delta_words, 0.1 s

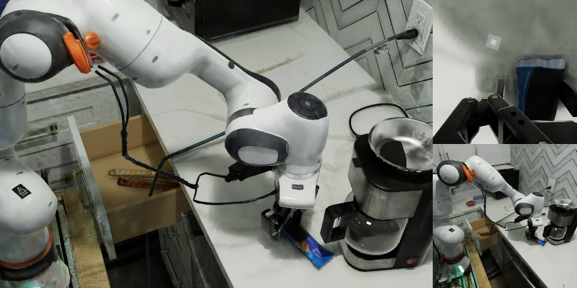R 147 927 692, -2 100 1, 77 1 64, 64. Camera 940, 0 70 71, 100 0 0

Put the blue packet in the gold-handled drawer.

R right 10 down 2 near 3 tipright 1 close 41
